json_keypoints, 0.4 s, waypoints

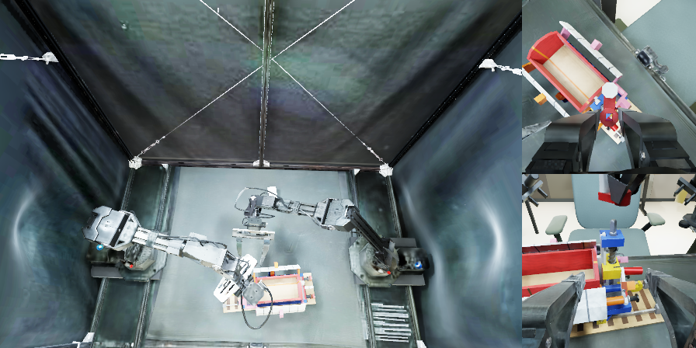R -45 28 181, -99 5 -13, 4 100 3, 62. L -137 42 239, -26 -31 -91, -77 64 0, 18. Camera -229 15 1235, 45 -1 -89, 2 -100 2
{"right": {"points": [74.3, 22.2, 196.7, -46.2, -13.0, 179.7, -42.8, 68.4, 182.4]}, "left": {"points": [-106.0, 79.8, 349.2, -151.9, 54.7, 239.5, -122.6, 30.3, 239.4]}}

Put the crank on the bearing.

{"right": {"points": [74.4, 22.3, 196.7, -46.2, -12.9, 179.9, -42.8, 68.4, 182.5]}, "left": {"points": [-103.5, 69.0, 336.9, -140.4, 37.4, 226.7, -125.1, 24.5, 227.1]}}
